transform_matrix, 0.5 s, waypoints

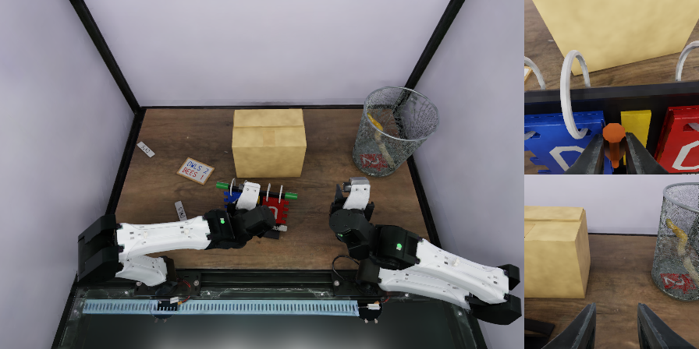R 199 -211 271, 96 0 -27, 0 -100 2, 28. L 212 52 161, 79 -13 -60, -20 -98 -5, 13. Camera -172 3 959, 52 1 -86, 0 -100 -1
right matrix: 0.270 0.001 0.963 0.199 0.022 -1.000 -0.005 -0.211 0.963 0.023 -0.270 0.271; gripper: 0.028
left matrix: 0.580 -0.197 0.791 0.212 -0.155 -0.979 -0.130 0.052 0.800 -0.047 -0.598 0.161; gripper: 0.013

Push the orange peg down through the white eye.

right matrix: 0.278 0.019 0.960 0.201 0.010 -1.000 0.017 -0.202 0.960 0.005 -0.278 0.272
left matrix: 0.508 -0.174 0.843 0.219 -0.112 -0.984 -0.135 0.036 0.854 -0.025 -0.520 0.173; gripper: 0.000
